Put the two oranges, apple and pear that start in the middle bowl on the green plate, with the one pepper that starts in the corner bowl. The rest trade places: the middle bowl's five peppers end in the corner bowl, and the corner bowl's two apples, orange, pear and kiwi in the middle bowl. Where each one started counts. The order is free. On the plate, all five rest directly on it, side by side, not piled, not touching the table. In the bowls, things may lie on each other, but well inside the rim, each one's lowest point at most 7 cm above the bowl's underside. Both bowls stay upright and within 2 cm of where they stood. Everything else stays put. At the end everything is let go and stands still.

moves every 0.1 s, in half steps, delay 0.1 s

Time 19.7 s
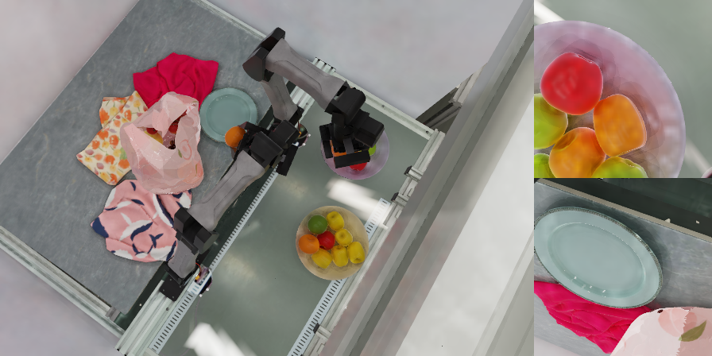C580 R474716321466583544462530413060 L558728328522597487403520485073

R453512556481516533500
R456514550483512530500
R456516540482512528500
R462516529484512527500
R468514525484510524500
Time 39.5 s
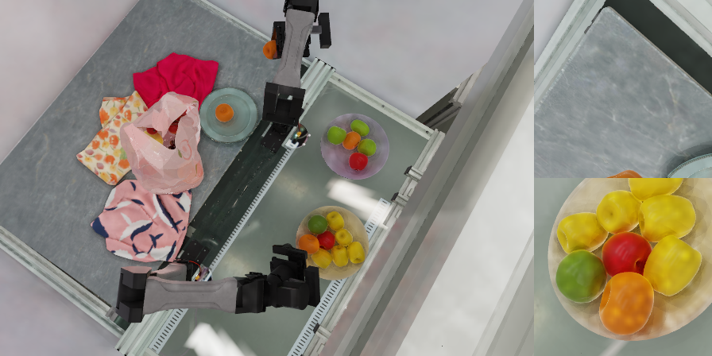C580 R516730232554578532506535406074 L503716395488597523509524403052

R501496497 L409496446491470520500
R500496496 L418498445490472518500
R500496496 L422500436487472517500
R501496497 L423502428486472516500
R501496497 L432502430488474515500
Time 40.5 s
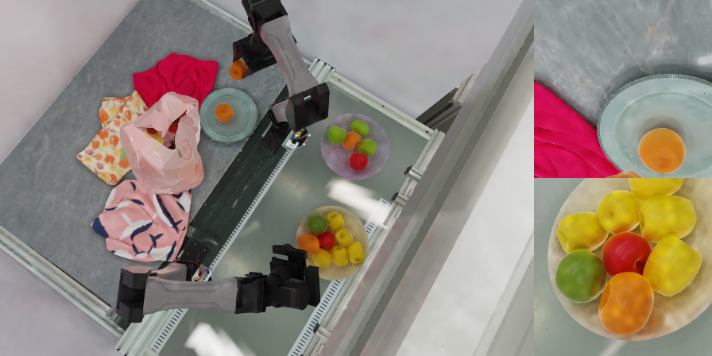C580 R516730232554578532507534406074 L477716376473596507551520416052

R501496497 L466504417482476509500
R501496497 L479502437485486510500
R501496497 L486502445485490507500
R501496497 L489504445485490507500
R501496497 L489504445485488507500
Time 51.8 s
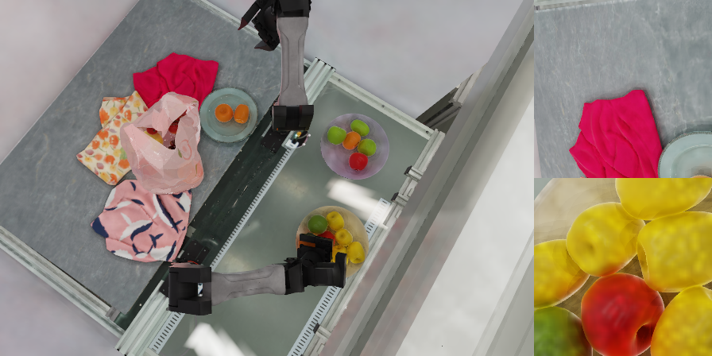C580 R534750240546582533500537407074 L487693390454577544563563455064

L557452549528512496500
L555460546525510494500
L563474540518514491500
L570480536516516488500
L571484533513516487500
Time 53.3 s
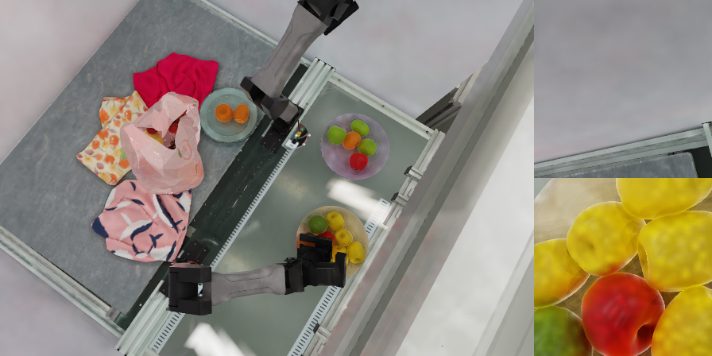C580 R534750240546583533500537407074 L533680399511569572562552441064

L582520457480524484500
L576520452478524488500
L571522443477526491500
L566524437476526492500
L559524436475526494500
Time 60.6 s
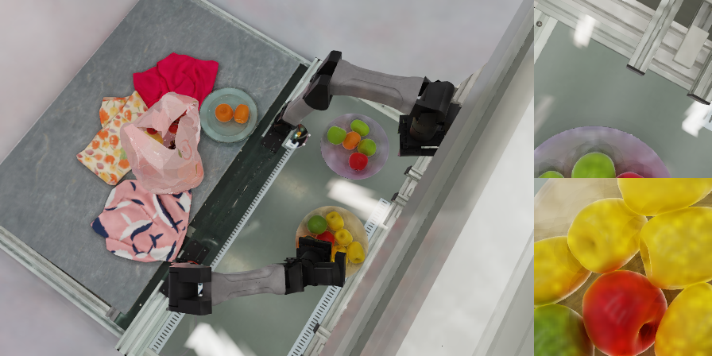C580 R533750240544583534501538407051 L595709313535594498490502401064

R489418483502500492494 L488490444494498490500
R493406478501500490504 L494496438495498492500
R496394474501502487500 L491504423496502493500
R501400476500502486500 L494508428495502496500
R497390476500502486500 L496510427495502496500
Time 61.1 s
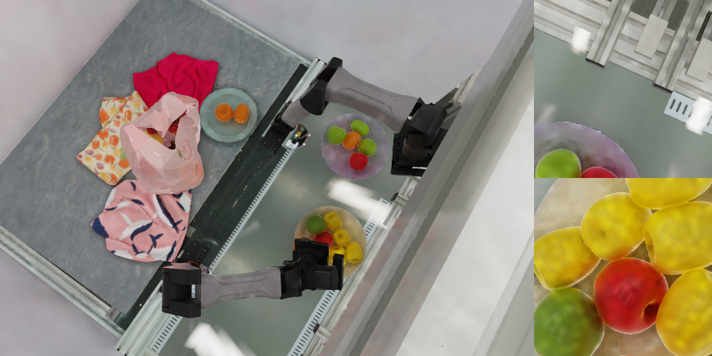C580 R529743239542584535501538407051 L590710300536593496483503402064

R491384475500500486500 L497506424494500494500
R487374473500500486500 L492500413492502491500
R487386475500502486500 L496492422490500492500
R478386483501500487500 L490496428491500494500
R466388491502496489500 L484500434495500496500
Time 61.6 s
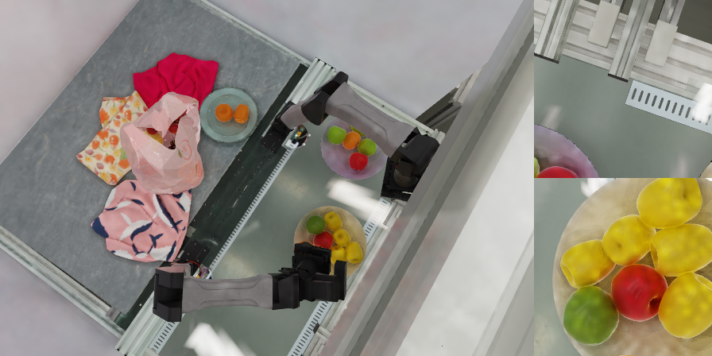C580 R528728236545583535502538407051 L586714286534594495475504403064

R461382494502494489500 L475504431499502498500
R467396493501496487500 L479502440
R460402509503492486500 L477504441498500501500
R451408524503488486500 L476504444500498500500
R444406538505482485500 L474504433499500498500
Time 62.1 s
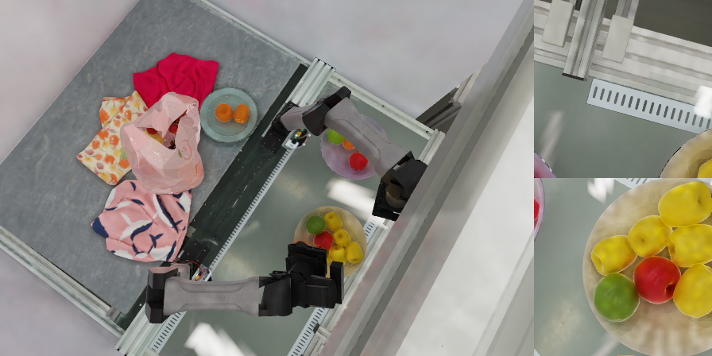C580 R522715237544581537506539408051 L581717274534594493469504405064

R451412536505484485500 L472506444
R448412545505480482500 L467508448498500501500
R443418548505478482500 L468510449500498500500
R434418553508476483500 L466510439499500498500
R445424544508480483500 L467510448
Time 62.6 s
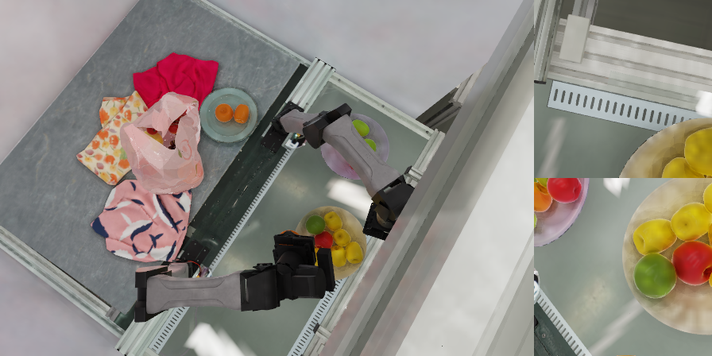C580 R514706245542579544518541410051 L576720261535593491464505407064

R444424543508478483500 L462512451500500500500
R440428547510476482500 L462512455500500500500
R431428556510472482500 L461512446500500500500
R441434545510478482500 L465510456
R452434552512478481500 L465512463498498501500
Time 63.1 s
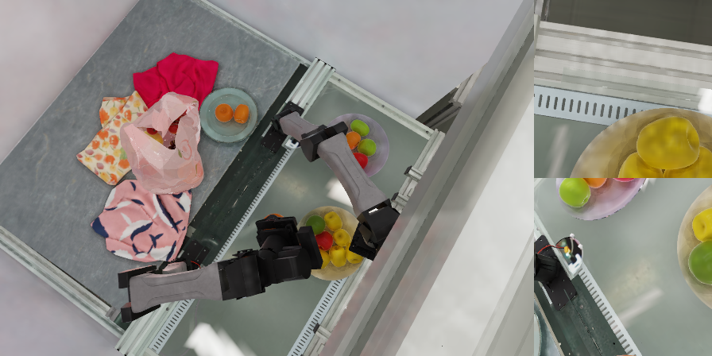C580 R504699255536576554533544416051 L568724249536593488458505409064

R464432559515478479500 L465512475501498502500
R466430574517474478500 L466512472
R477434557517480478500 L472512475501496502500
R489444561517482482500 L484504486498496501500
R500454571516482485500 L496494500
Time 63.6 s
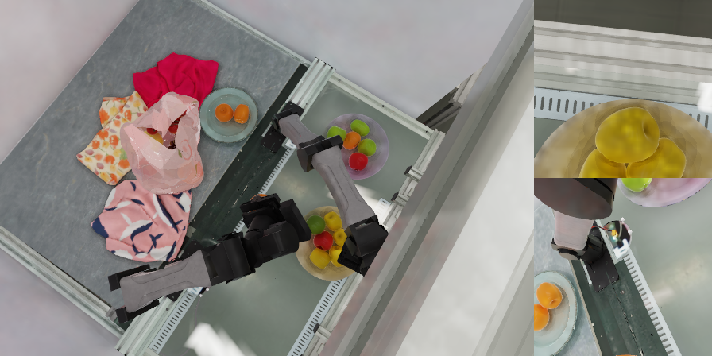C580 R496695267529572563548546425051 L561727241536592487454505411064

R503462591516478488500 L503484505494494502500
R509470582514482491500 L505482504494494502500
R508472580515484493500 L505482504494494502500
R501464580517484489500 L503478501493496500500
R492456592520480487500 L501480502493496500500
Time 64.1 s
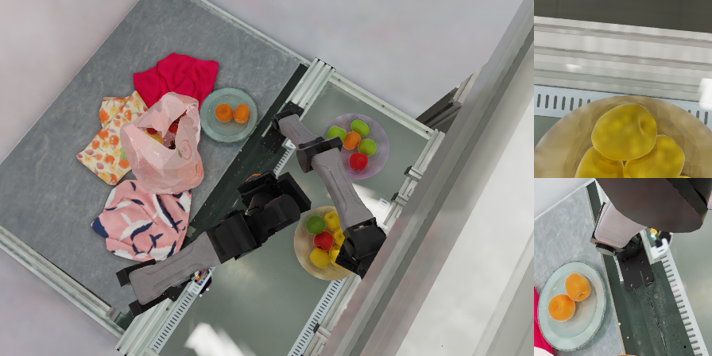C580 R494695281518570569558549435051 L560728241535593487454505411064

R494454577520482487500 L501480502493496500500
R491454565519476481500 L503478501493494500500
R486454552516470473500 L504476500491494501500
R468452532517464463500 L504474500490494499500
R453448516519456455500 L504474500490494499500
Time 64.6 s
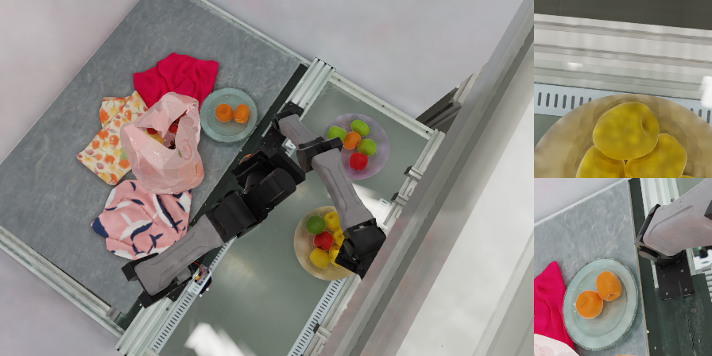C580 R490693293509566575570550448051 L560728242535593488454506411064

R452456495519456452500 L503474498490496499500
R449460480519456448500 L503474498490496499500
R443474474521456447500 L503474498490496499500
R441488474521454447500 L503474498490496499500
R440508484519462459500 L504474500490494499500
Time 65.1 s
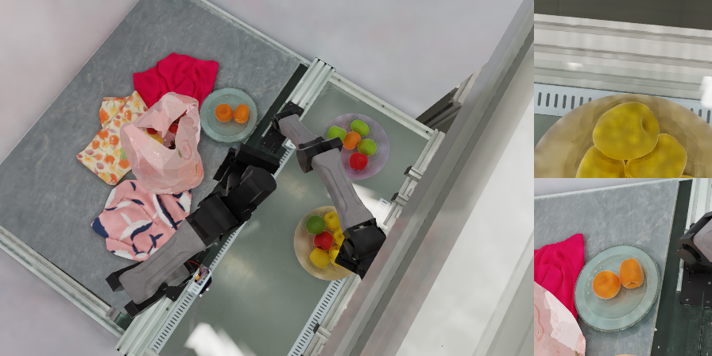C580 R480692291500561579589536472051 L560728242535593488454506411064

R444518498521472473500 L503474498490496499500
R446526508520480483500 L502474499491496501500
R463512512519486485500 L501474497490496499500
R485502540516496495500 L501474497490496499500
R504496566513506506500 L501474497491496501500
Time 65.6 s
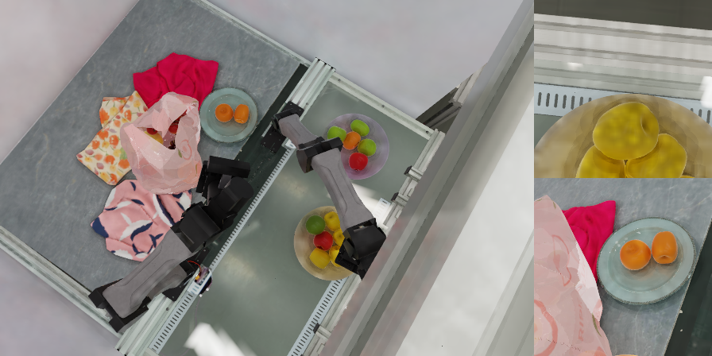C580 R467703289490559580594532488051 L560728242535593488454506411064

R510504579509510514500 L502474499491496501500
R524502589505514516500 L501474497490496499500
R531490594504516514500 L501474497490496499500
R539468599508516509500 L501476497491496501500
R539448584514516500500 L502474499491496501500
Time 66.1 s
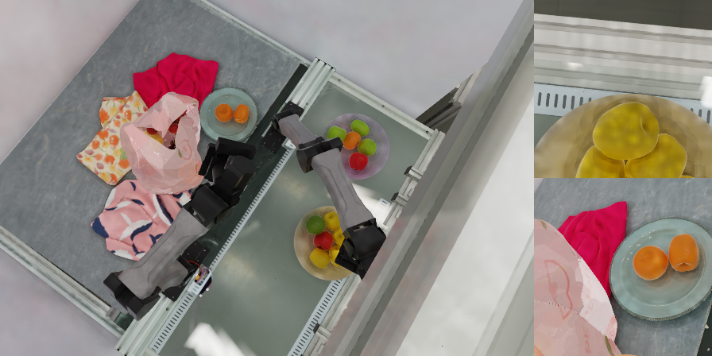C580 R466709302483559579589543487051 L560728242535593488454506411064

R540446586517516496500 L502474499490496499500
R540456589512514497500 L501474497490496499500
R543466601509514499500 L501476497491496501500
R540472586509512499500 L501474497490496499500
R535478582509512499500 L501474497490496499500
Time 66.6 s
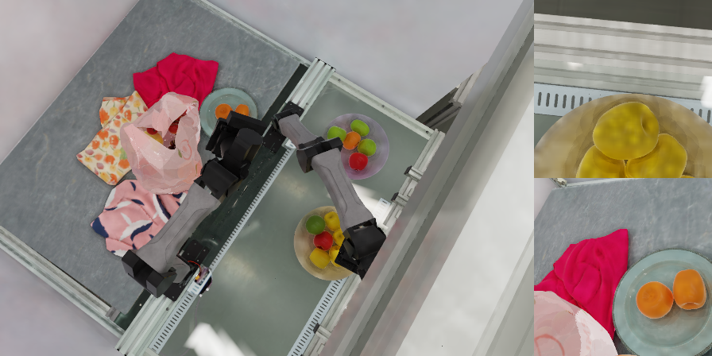C580 R470707318482557580587548485051 L560728242535593488454506411064

R532478584511512498500 L501474497490496499500
R533478600511512498500 L501474497490496499500
R530480585510510496500 L502474499490496499500
R528486584510512496500 L501476497491496501500
R528490584510512496500 L501482497493496500500
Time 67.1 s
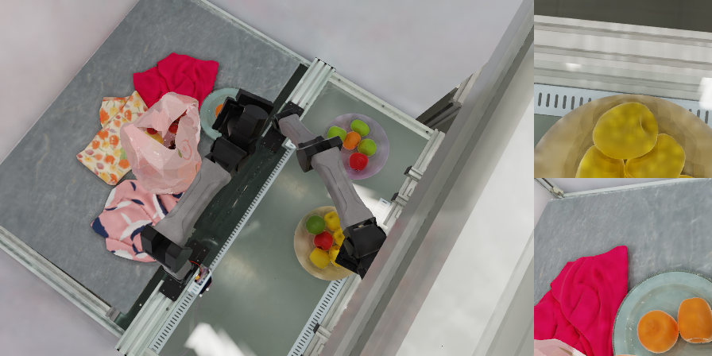C580 R472710333481557580585551484051 L560727242535593487454505411064

R526494597511512498500 L501490497
R523492585512510497500 L502490496
R519496575510510496500 L502490496
R518492566511510495500 L502490496
R520484565513510494500 L502490496
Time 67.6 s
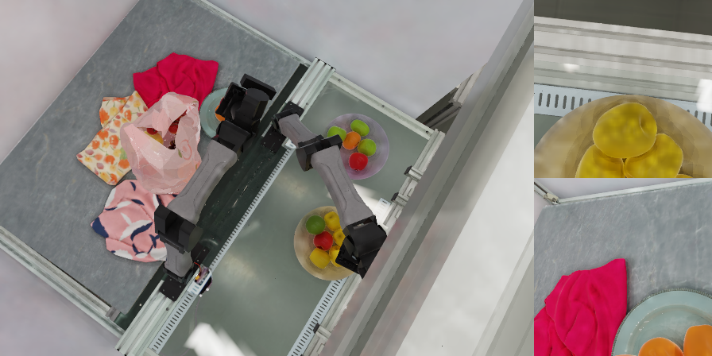C580 R473715346481557580583553482051 L560726242536592486455504411064

R519486559513508494500 L501490497
R519484552511508495500 L502490496
R517482546511508495500 L502490499
R517480541510508494500 L502490499
R516480537510508494500 L502490499
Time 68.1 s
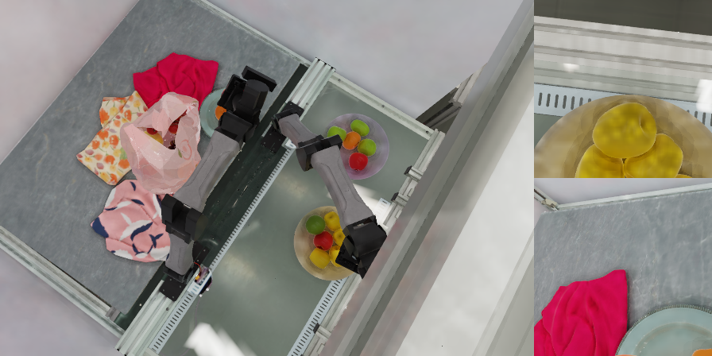C580 R473718353480557580582554482051 L560726242536592486455504411064

R516480537510508494500 L501490497
R518478531510508494500 L501490497
R517476523508508495500 L502490499
R515472512508506495500 L503490498
R515470512508506495500 L503490498
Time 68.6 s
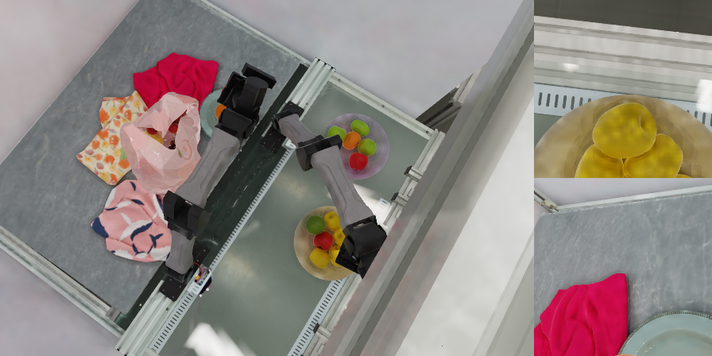C580 R473719355480556580582554482051 L560726242536592486455504411064

R515470512508506495500 L502490499
R515470512508506495500 L501490497
R515470512508506495500 L503490498
R515470512508506495500 L503490498
R514474510507506496500 L502490499
R510484508505504497500 L503490498
R509492506 L502490499
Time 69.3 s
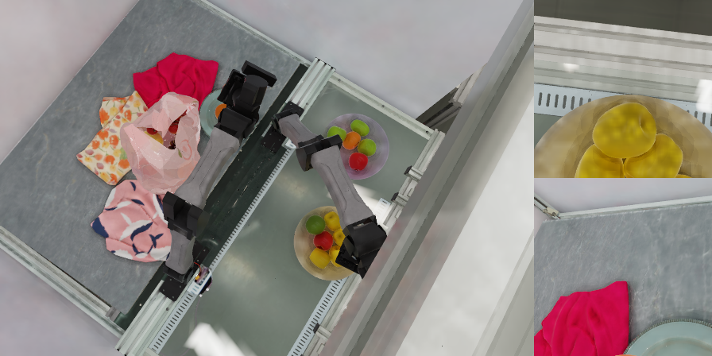C580 R473716356482555582583553483051 L560726242536592486455504411064

R508496505 L502490499
R508496505 L501490497
R507500503 L502490499
R507502503 L502490499
R507502503 L502490499
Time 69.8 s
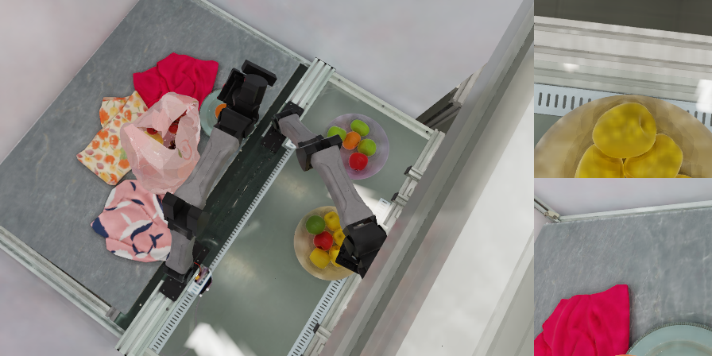C580 R474716356482554582583553483051 L560726242536592486455504411064

R507500503 L502490499
R507502503 L503490498
R507502503 L501490497
R507502503 L502490499
R507502503 L503490498
R507502503 L502490499
R507502503 L502490499
R507502503 L516516488492492503510
R507502503 L530540476489486505510
R507502503 L530542476490486506506
R505502504 L530558476492488505500
R504502502 L526572474494492506500
L524596475498494508500
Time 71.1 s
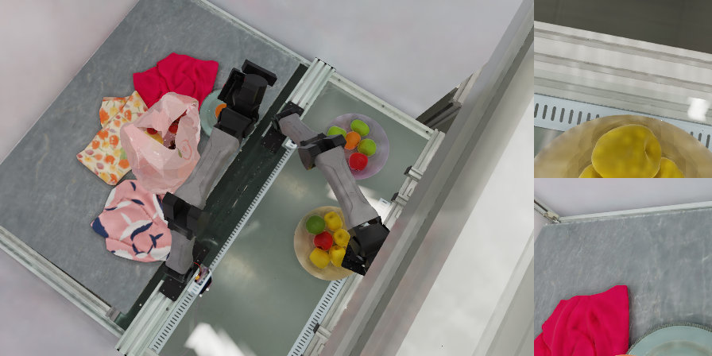C580 R474715357483554582583553483051 L565732240536592486461501408075

L518572477497496507500
L523576476498500504500
L522588479501504502500
L516584485505506504500
L516584488506506506500
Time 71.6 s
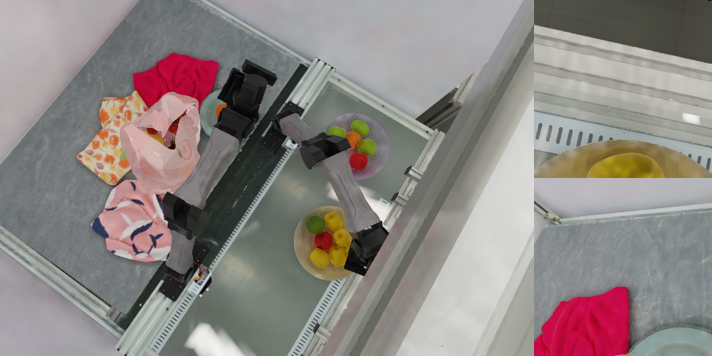C580 R474715357483554583583553483051 L569741238536592485464499407075

L519580488503506505500
R498504501 L512574492506504506500
R498504501 L510578496508504505500
R500504500 L508574495508506505500
L507572496506506506500
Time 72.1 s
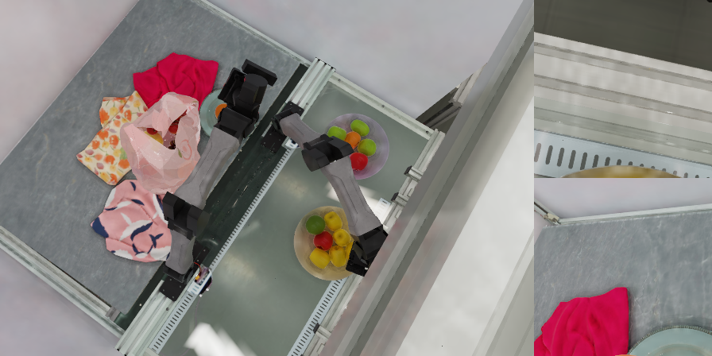C580 R474715357483554583583553483051 L572748236537592484464498407075

L503550501508504505500
L499528503507502503500
L498524504507502503500
L495524503505502504500
L495524503505502504500
L495526503505502504500
L495526503505502504500
L495524503505502504500
L495526503507504503500
L495526503507504503500
L495524503505502504500
L498526504505502504500
L498526504505502504500
L495526503505502504500
L495526503505502504500
R493526511497492492500 L495524503505502504494
R488554522495484484500 L495524503505504504494
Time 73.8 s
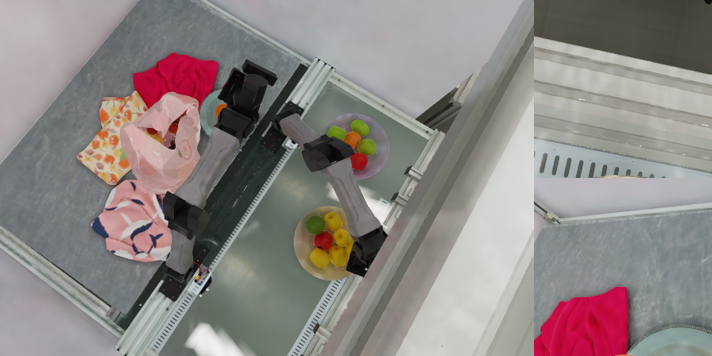C580 R474716357483554583583552483051 L572749235537591483463498407070

R490554521493486485500 L495524503507504503488
R482554528493478478500 L495524503507502503488
R478542536498470471500 L495522503505502504488
R481540548502468466500 L490492506504502502488
R479552549501470468500 L485462510503500501488
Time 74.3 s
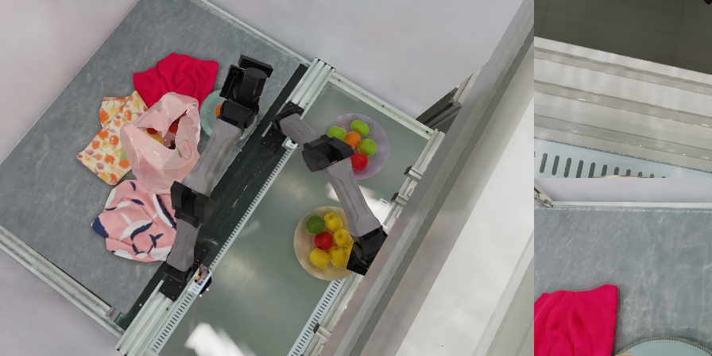C580 R474724365481556581590543492051 L572749235537591483463498407062

R481556533497476476500 L485454510503500501494
R483572525494486487500 L483436513503500501494
R483580522492492495500 L477428517502500499494
R483584532494496499500 L472424523503500501504
R486566530 L473442524
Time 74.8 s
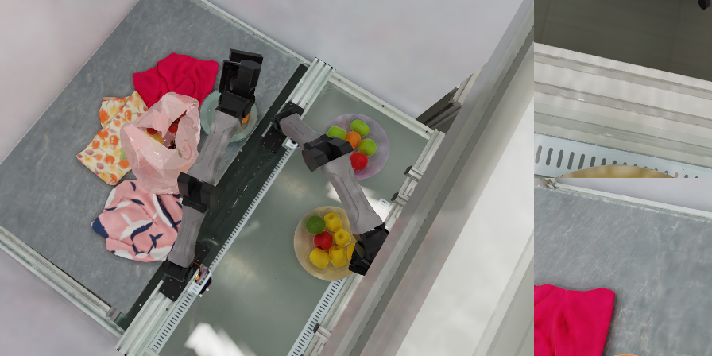C580 R472734373478557579594534502051 L572742235537591482464496407062

R482550516501492494500 L481434538504502502500
R480526498504486488500 L489428554505504504500
R480510491508480483500 L495418567505506504500
R484474494513480483500 L496428553502508503500
R485446502518484484500 L499442569505508504500
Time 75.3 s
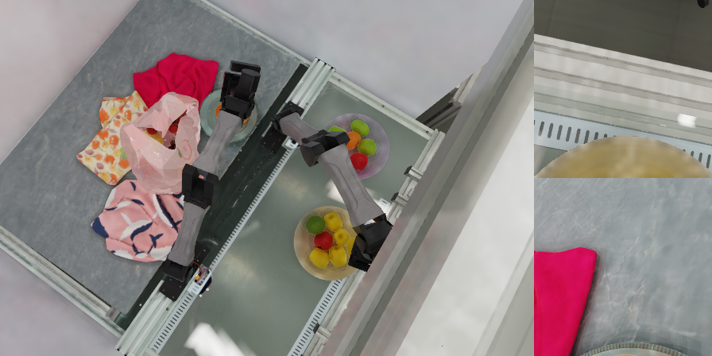C580 R469754373474565572594535502051 L570731240537591482463496407062

R484434505518488484500 L500458583509510506500
R481448500515492486500 L498472601515510509500
R483458499511492488500 L494484584515510509500
R485478510509496492500 L498484582511512507500
R488490522508498495500 L498482582508514505500
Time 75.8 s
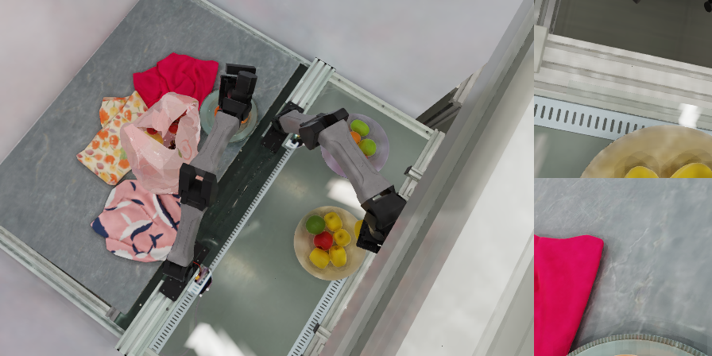C580 R467755372474565571595531506051 L573721253538591482463497407062

R488500526508498495500 L498478582505514504500
R488498519507498496500 L503474583501512502500
R490500511 L500476583501514502500
R494498502502498499500 L493486585502514503500
R494500499 L493494559502514503500
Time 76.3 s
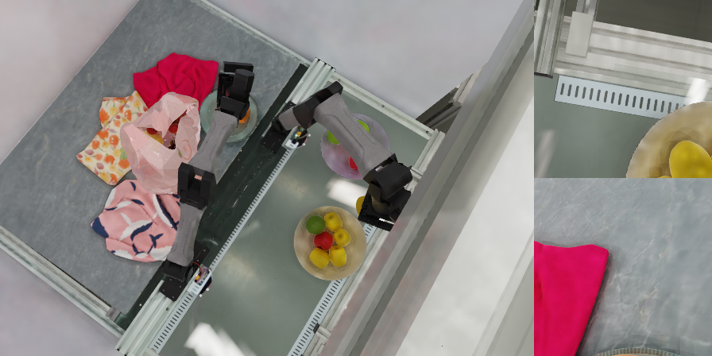C580 R466754374475563573595529508051 L573716273536592484460500409062

R494500499 L491496560502514503500
R494500499 L489500564502514503500
R494500499 L485500581505514504500
R494500499 L489498564504512502500
R494500499 L485498562503514505500
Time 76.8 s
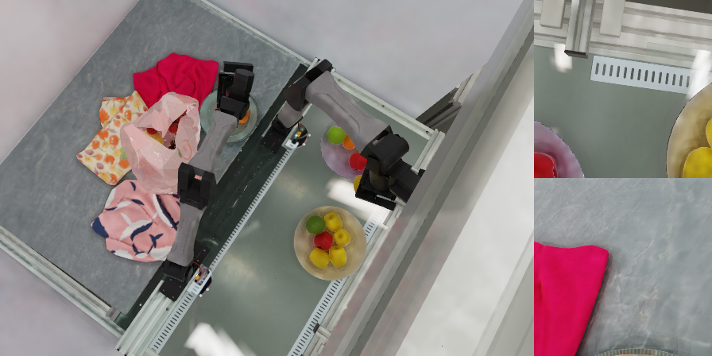C580 R466754374475563573595529508050 L572714286535592484457501410062

R496500498 L474506567507516507500
R494500499 L466512581510516512500
R494500499 L468510570509514511500
R494500499 L466506574509514511500
R494500499 L462508581510516512500
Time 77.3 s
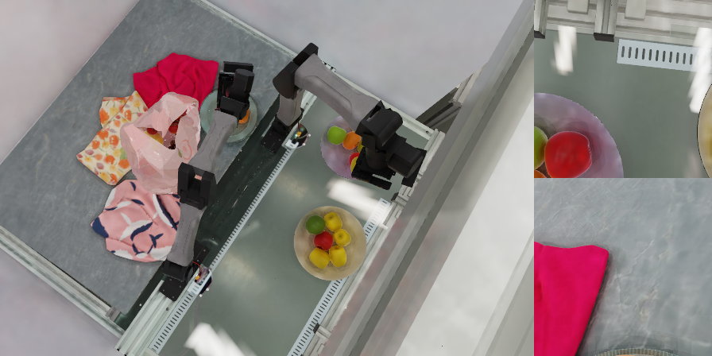C580 R466754374475563573595529508050 L570712298535592483454501411062

R494500499 L458508595511516514500
R496500498 L462506581510516512500
R496500498 L458504579509518514500
R496498498 L455506578509520514500
R496492500 L451506583509520514500
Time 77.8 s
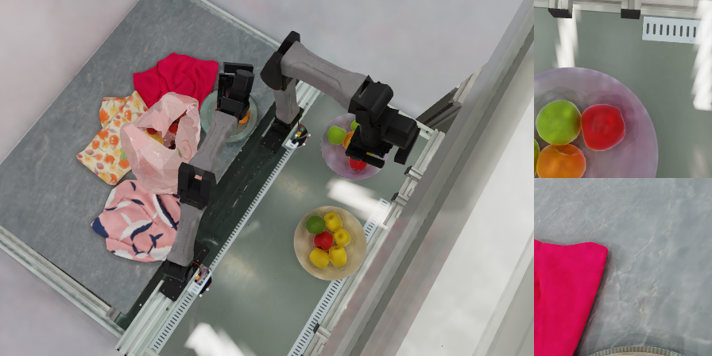C580 R466755374475564573595529508050 L566711313535592483451503413062

R496492500 L455506574509520514500
R496492500 L453506561507522515500
R496492500 L457510548507520515500
R496490500 L457512541507518515500
R497490502 L460512535504516514500
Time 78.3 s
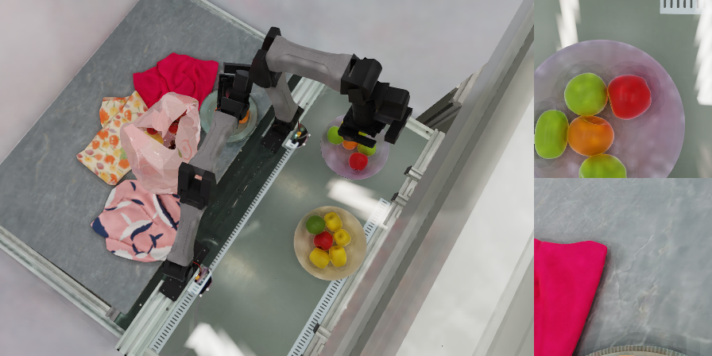C580 R466756374475564573595529508049 L562709326534592483446505416062

R498490501 L463510528504514514500
R498488501 L466512524504514514500
R497488502 L470512517504512514500
R498488501 L480514510504510514500
R497488502 L489512505503506512500
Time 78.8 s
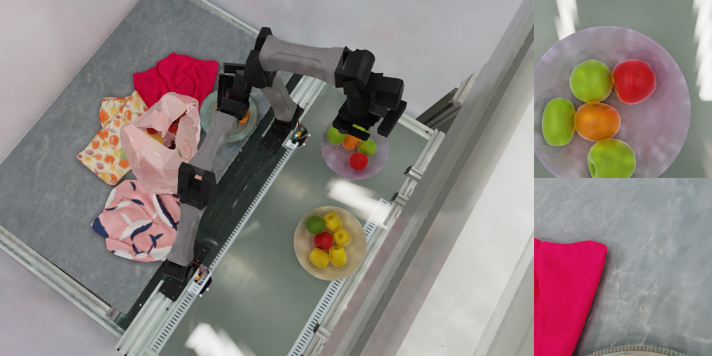C580 R466756374475564573595529508049 L559708330534592482443505418062

R497488502 L496512500505504511500
R498488501 L497512499504504510500
R497488502 L497512499504504510500
R498488501 L497512499504504510500
R498488501 L497512499504504510500
R498488501502498499504 L497512499504504510500
R498488501 L498512501504504510500
R497488502 L498512501504504510500
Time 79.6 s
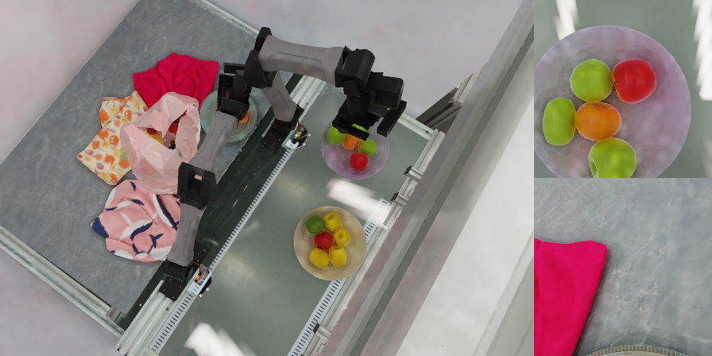C580 R466756374475564573595529508049 L559708330534593482443505418062

R497488502 L497510499504504510500
R498488501 L496508500503504508500
R498488501 L496508500503504508500
R497488502 L496508500503504508500
R498488501 L496508500503504508500
R498488501 L496508500503504508500
R497488502 L496508500503504508500
R497488502 L496508500503504508500
R498488501 L496508500503504508500
R497488502 L494506499503504508500
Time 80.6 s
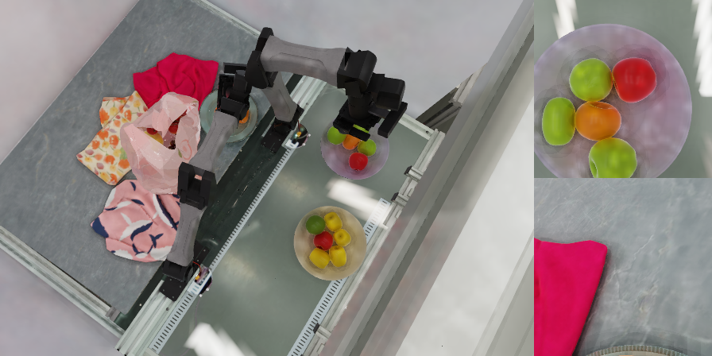C580 R466756374475564573595529508049 L559709330532593483442505419062

R498488501 L493504500502502506500
R498488501 L493502500
R497488502 L494500502
R498488501 L496500500
R498488501 L494500499
R498488501 L494500499
R497488502 L494500499
R496488500 L496500500
R498488501 L496500500
R498488501 L496500500
R497488502502498499515 L501518487496514500500
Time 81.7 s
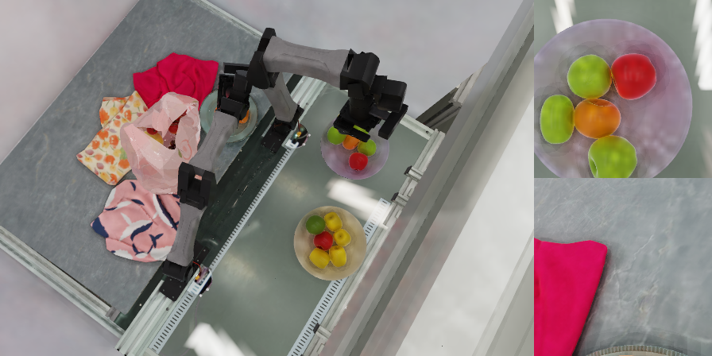C580 R466756374475564573595529508049 L559710330530594484441505419062

R497488502502498499515 L506536475492526498500
R497488499502498499511 L512562464491538496500
R497486499 L524570456487544491500
R497486499 L530546457486536485500
R502468485 L533544455484538482500
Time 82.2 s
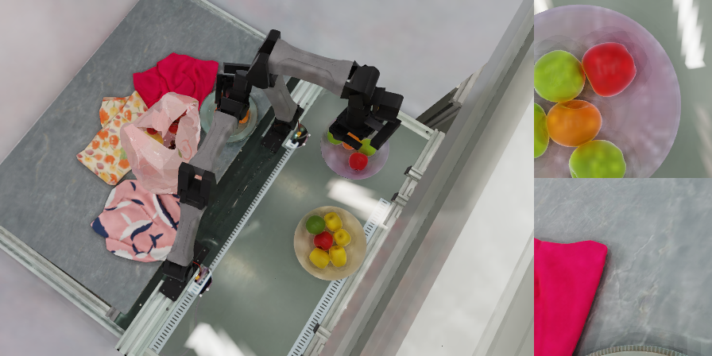C580 R466756374475564573595529508064 L558720328520596479429499429062

R507452470500496500500 L534552452483540480500
R506446465 L527550457487536483500
R511428465505492492500 L524556459489532486500
R514420463506492487500 L528560458487528487500
R521422458507490481500 L526576460489528490500
